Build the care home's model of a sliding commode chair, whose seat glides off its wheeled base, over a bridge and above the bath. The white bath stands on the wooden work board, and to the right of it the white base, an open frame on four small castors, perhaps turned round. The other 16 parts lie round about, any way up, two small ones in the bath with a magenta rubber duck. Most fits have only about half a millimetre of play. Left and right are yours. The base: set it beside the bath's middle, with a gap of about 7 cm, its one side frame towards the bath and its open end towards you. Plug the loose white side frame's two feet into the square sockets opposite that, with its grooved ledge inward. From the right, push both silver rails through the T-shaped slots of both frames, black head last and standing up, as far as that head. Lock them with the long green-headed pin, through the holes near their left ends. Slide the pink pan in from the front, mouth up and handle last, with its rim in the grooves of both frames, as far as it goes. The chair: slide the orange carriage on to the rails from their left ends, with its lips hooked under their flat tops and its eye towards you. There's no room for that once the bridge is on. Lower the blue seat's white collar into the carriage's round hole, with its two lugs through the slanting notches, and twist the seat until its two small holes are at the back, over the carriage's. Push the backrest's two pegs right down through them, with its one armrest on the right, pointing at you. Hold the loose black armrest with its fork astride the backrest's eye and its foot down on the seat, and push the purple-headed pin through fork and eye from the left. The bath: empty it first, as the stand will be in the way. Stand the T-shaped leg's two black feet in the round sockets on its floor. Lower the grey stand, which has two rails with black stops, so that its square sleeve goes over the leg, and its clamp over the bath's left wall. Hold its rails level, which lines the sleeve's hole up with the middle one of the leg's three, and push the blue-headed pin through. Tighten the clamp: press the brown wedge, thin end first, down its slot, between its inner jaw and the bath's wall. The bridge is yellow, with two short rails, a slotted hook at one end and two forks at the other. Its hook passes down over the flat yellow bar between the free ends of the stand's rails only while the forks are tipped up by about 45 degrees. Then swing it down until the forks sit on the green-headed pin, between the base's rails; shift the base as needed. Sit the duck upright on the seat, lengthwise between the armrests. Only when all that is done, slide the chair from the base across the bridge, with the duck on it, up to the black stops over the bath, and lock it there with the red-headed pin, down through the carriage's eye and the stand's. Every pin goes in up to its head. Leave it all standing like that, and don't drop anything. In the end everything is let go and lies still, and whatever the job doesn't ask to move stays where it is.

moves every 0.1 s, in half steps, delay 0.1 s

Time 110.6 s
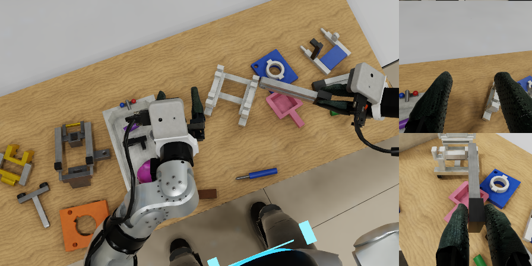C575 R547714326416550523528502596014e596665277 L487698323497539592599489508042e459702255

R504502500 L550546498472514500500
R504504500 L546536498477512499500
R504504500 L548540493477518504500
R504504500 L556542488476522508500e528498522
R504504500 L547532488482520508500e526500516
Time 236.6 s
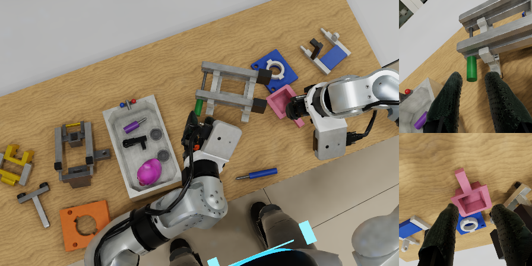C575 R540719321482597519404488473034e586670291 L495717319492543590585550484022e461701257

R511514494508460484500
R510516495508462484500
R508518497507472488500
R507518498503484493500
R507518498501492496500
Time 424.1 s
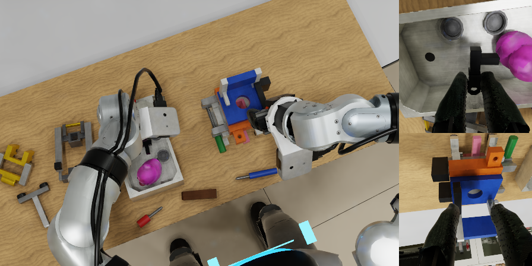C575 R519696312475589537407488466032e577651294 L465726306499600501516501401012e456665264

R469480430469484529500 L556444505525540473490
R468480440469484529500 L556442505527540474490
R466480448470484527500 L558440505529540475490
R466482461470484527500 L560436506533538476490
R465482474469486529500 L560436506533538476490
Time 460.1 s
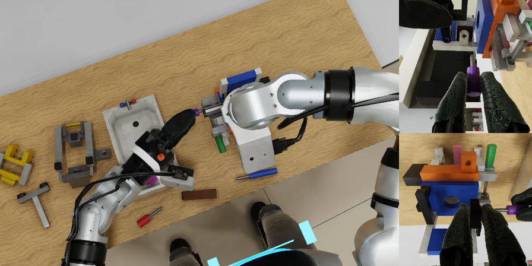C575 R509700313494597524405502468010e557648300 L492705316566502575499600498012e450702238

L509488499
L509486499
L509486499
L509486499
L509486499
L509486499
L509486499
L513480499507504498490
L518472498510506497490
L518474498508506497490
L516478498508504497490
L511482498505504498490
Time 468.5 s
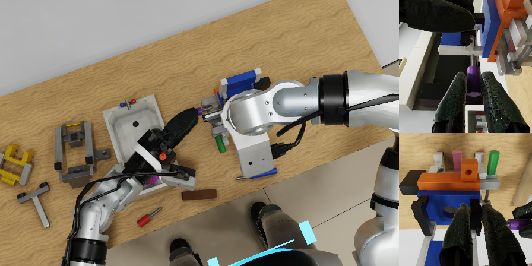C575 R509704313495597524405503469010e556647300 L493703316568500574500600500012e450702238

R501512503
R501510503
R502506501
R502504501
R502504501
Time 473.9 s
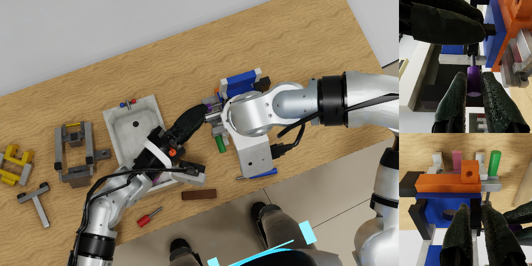C575 R509706313494597525405502469010e556648300 L498703318568498573501600502012e452703240

L508500501
L506498500
L504500500
hold
hold
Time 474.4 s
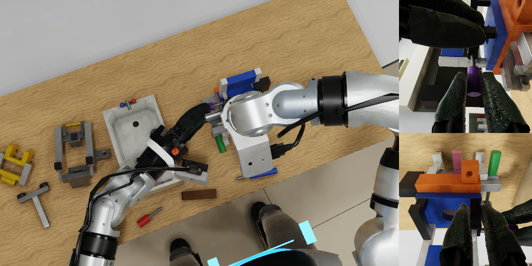C575 R509706313494597525405502469010e556648300 L499703318568498573501600502012e452704241

L508500501
L512500502
L515500506
L515500506
L513500505
L509500504
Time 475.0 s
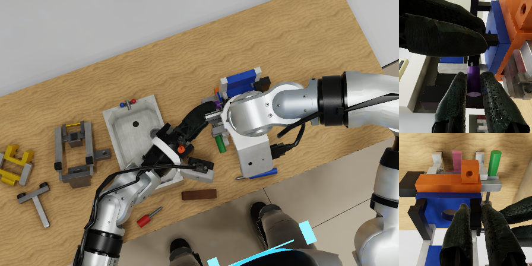C575 R509706313494597525405502469010e556648300 L501703319568498573502600502012e453705242

L507500503
L507500503
L503500503
hold
hold
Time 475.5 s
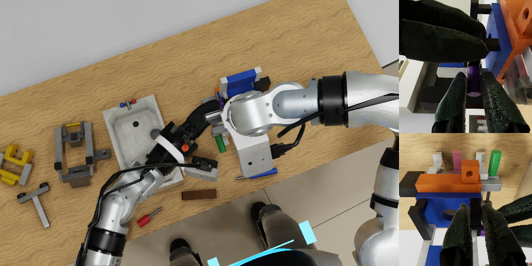C575 R509706313494597525405503469010e556648300 L503702320568498573501600502012e454705243

hold
R498500499500500500516 L502500501500498500515
R498500499500500500516 L502500501500498500515
R498500499500500500512 L502500501500498500512
R497494501 L501502496
R497494501 L501502496
R497494503 L501502496
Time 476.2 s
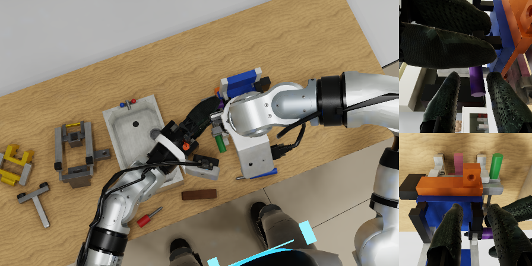C575 R510707313495597525405503469024e556648300 L503702320567498574501600502026e454705243

R497494503
R497494503 L501502496
R497494503 L501502496
R497484501 L494502489
R498476499 L484504481500502500500
R497470497 L477500476
R500470496 L475494475501504496500
R500468496 L485494483
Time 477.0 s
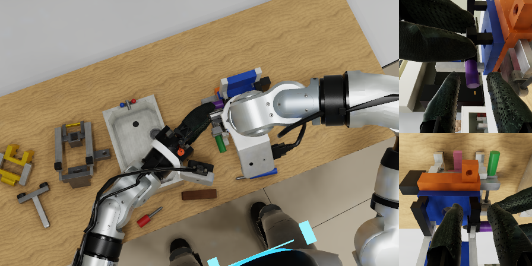C575 R509704312494597525405503468024e557647300 L500703318567499574500600501026e453704241

R500468496 L493496491
R500468494 L497498497
R500470496 L494500498
R499478497e500478489 L478492489495496496500
R498488499e498480489 L465484480493492491500
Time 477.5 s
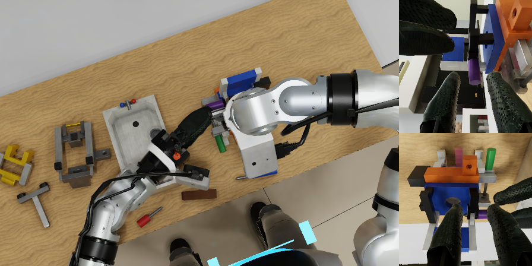C575 R510698311495597525405503468024e558644298 L499703316569498573501600502026e451704239

R502496501 L460478476486486482500
L463478479478480474500
L460476482475476471500
R499496502 L455476483475474471500
R499496502 L452478481476474469500
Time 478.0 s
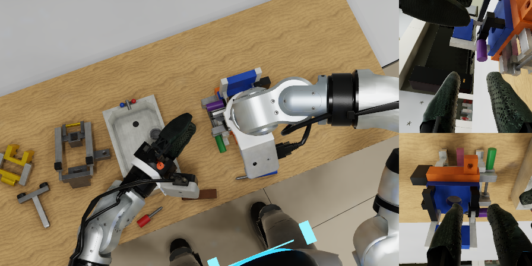C575 R510697311495597525405504468024e557642297 L490700312558500581516598488026e449702230

L450478480476474469500
L443480480476474469500
L439480480477474470500
L437484480477474470500
Re497488492 L434484481477474470500
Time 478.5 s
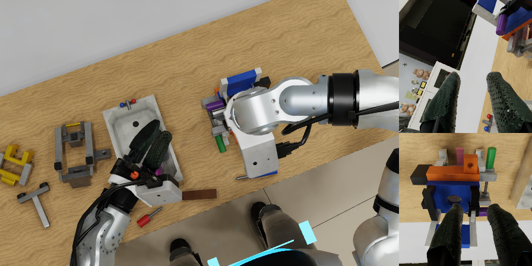C575 R510697311495597526405503469024e557642297 L478697308541506591541588476026e447698220

Re497488492 L431484479477474470500
L428486481477474470500e493460463
R503504499 L426488480480472469500e494462466
L426488482482472469500
L423490483483472467500
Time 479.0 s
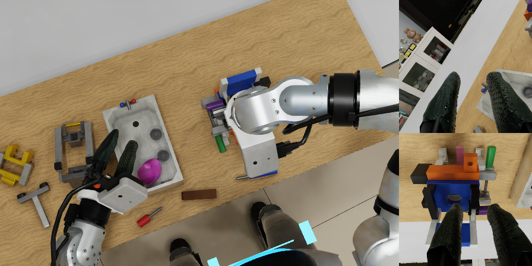C575 R510697312495596526405503469024e557640296 L463696303525515596566570472026e446692212

L422490485482474469500
L420496486481472467500
L420500484483472467500
L424502485483472467500
L430504488482474469500
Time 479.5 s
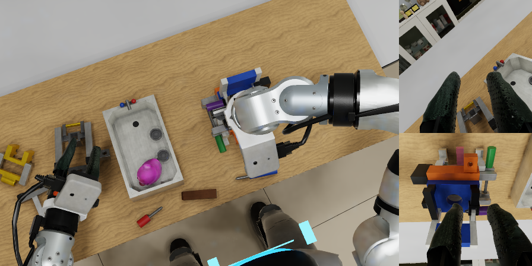C575 R510697312495597526405503469024e557640296 L448695300511523597586546479026e446689209

L450504491487482478500
L458502492488484480500
L460500493490484481500
L460500493488484480500
L471500493492488486500
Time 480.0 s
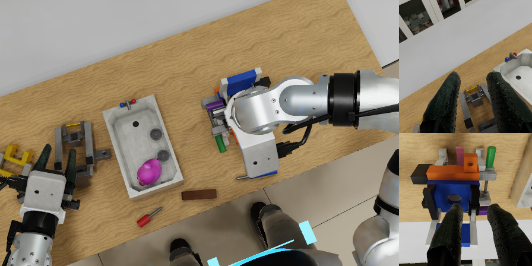C575 R510697312495597526405503469024e557640296 L439696299504531595595527487026e445688209

L474500494494488489500
L476500495492488486500
L472500495491486484500
L472498495491486484500
L474500496489484479500
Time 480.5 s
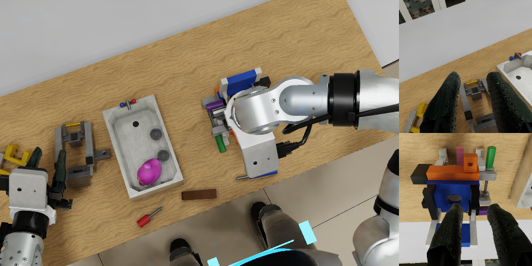C575 R510697312495597526405503469024e557640296 L435697298501536593599514493026e444686210

L474500494486480471500
L481502495487484478500
L488506493492490488500
L491504496496496499500
L490498498
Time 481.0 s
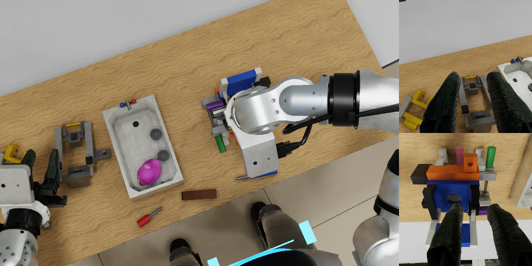C575 R510697312495597526405503469024e557640296 L433697298499542591600498501026e443685212

L490498498
L490498498
L490498498
L490496498
L490496498
L490496498
L490496498
L490496498
L490496498
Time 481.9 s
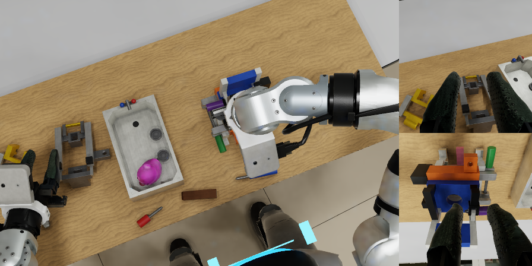C575 R510697312495597526405503469024e557640296 L432697298499542591600499502026e443684212

L494498498
L496498499
hold
hold
hold
R482498497500500500520
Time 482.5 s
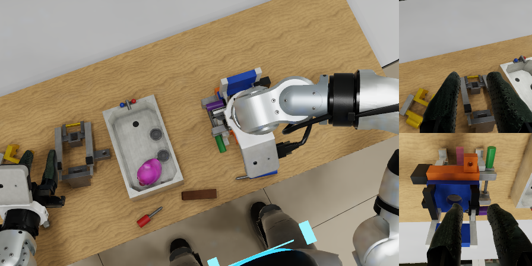C575 R510697312495597526405503469024e556640296 L432697297498542591600499503026e443684212

R466496493500500500520
R445508492504500500511
R434520494508502501500
R442522495507500498500
R445524498507504503500
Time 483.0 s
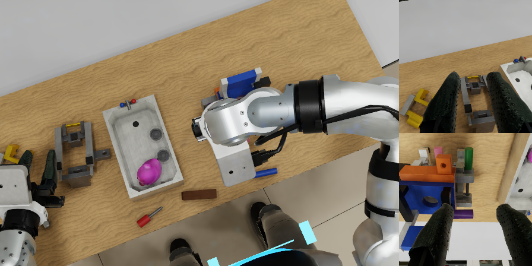C575 R500699309496596527406505466044e547641296 L432697297498542591600499503026e443684212

R442532495509502504500
R436540488510502502500
R458524499507504503500
R459524495506504507500
R455530484506502507500
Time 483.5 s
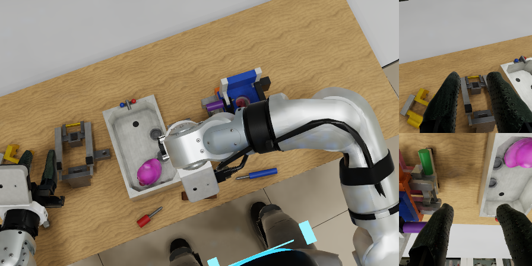C575 R488706305495595532406506466044e533646294 L431697297498542591600499503026e443684212

R444538474506500507500
R461522489504504506500
R470518488501504509500
R473518481500504511500
R473520475498502510500
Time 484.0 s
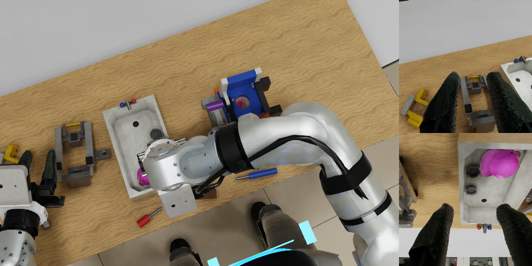C575 R479712300492594534406504466044e525650291 L431697297498542591600499503026e443684212

R476516478498502510500
R482512485499502508500
R488512487500502506500
R492512488498502506500
R494512489498502506500
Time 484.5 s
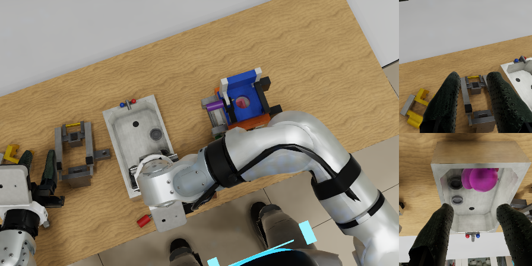C575 R475716295487594533406499467044e522653289 L431697297498542591600499503026e443684212

R495512490498500506500
R496512488498500506500
R496512488
R497510492
R497504497
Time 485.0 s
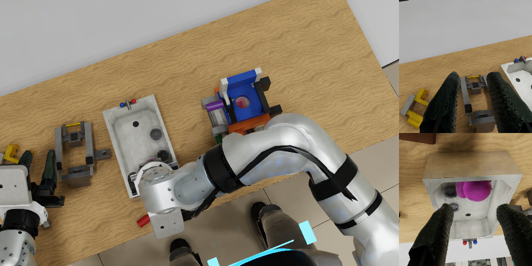C575 R474718292485594532405496468044e521654289 L431697297498542591600499503026e443684212

hold
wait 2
R497510503499502502500
R494520504499504504500
R491526507500506504500
R492526510501506503500
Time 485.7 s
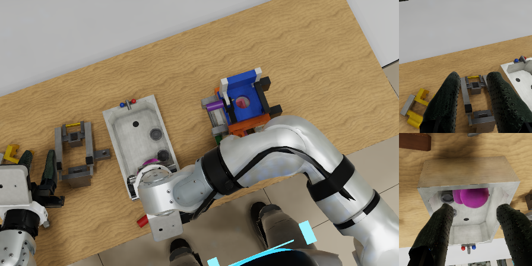C575 R473721292484594531405494469044e521656289 L431697297498542591600499503026e443684212

R493522512
R495518513
R498518512
R498518510
R499514508
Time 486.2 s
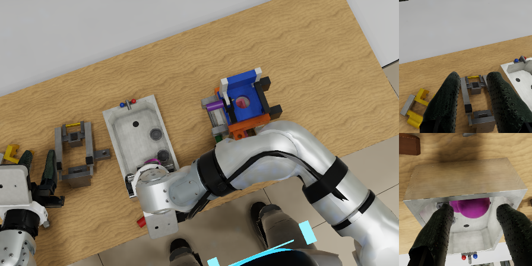C575 R472725293484594531405493471044e519660288 L431697297498542591600499503026e443684212

R500510506
R500510506
R500512506
R500512506
R500508504
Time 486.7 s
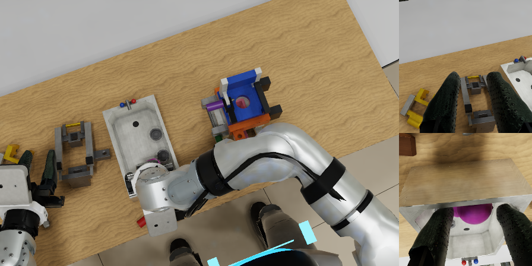C575 R471727294484594531404493471044e519662288 L431697297498542591600499503026e443684212

R500506504
R501504503
hold
R502502501503500499460
R502502501503500499460
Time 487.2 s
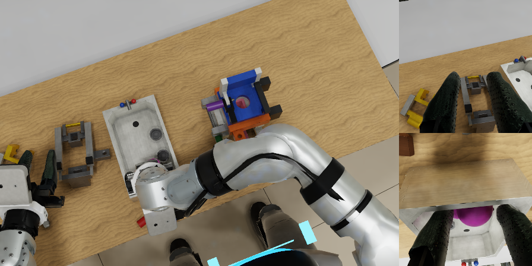C575 R471728294484594531405493471037e519662288 L431697297498542591600499503026e443684212

R501502503503500499470
R503502503501498498475
R503500503501498498475
R503500503500500500475
R503500503
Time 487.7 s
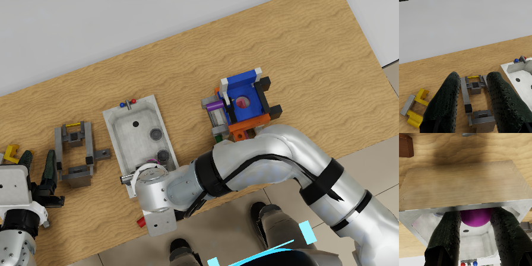C575 R471728294484593532405493471027e519662288 L431697297498542591600499503026e443684212

R503500503
hold
hold
hold
hold
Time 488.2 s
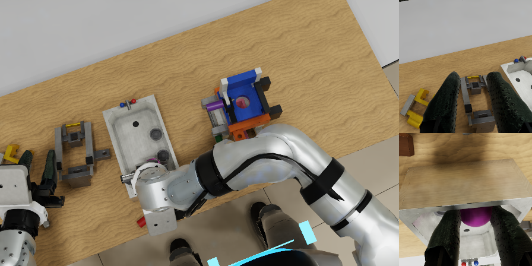C575 R471728294484593532405493471027e519662288 L431697297498542591600499503026e443684212

hold
R509484505
R515466510
R524446511500494500490
R527438508497488501490
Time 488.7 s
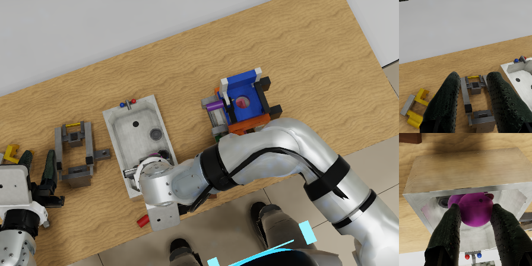C575 R473724297482593533405492471027e522659290 L431697297498542591600499503026e443684212

R526438506494474504490
R518444503492462505490
R519446501491454507490
R518444503495450509490
R526442506495450507490
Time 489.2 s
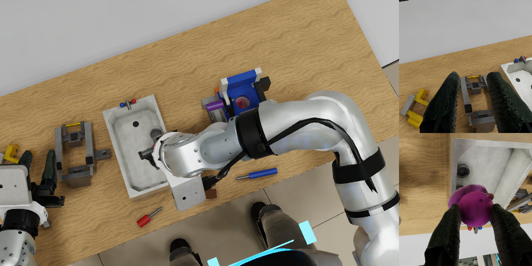C575 R479712302474593524412487454027e534650296 L431697297498542591600499503026e443684212

R531442508497450507490
R541442512498450506490
R547442516500450504490
R552446520503454503490
R556450522504458501490
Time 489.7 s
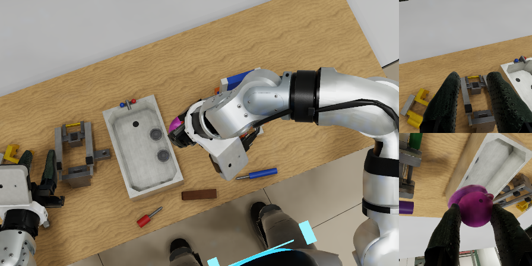C575 R488700306462592511433481428027e548644298 L431697297498542591600499503026e443684212

R543464517504468500490
R548470521507472498490
R557472524509474499490
R565472532510474495490
R540484518506482496490
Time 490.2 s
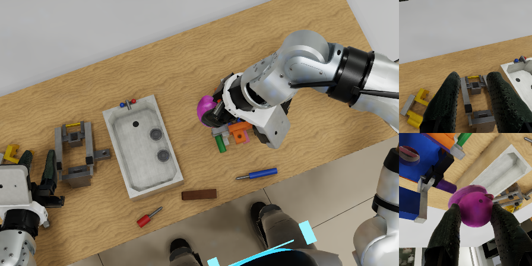C575 R500692312460591506451485414027e557643298 L431697297498542591600499503026e443684212

R535492516505492493490
R537496515504496495490
R539498515505498493490
R532500510505496493490
R524500505504496495490
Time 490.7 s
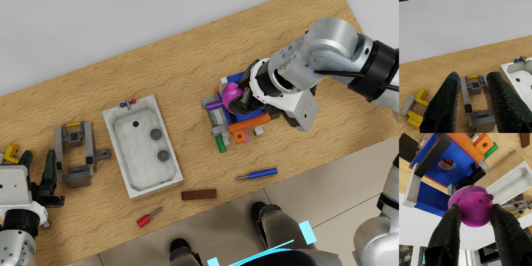C575 R510691317464593508455490411027e562644297 L431697297498542591600499503026e443684212

R517502505
R514506503501500498490
R509508504e507492494
R509508504e505490493
R511510504
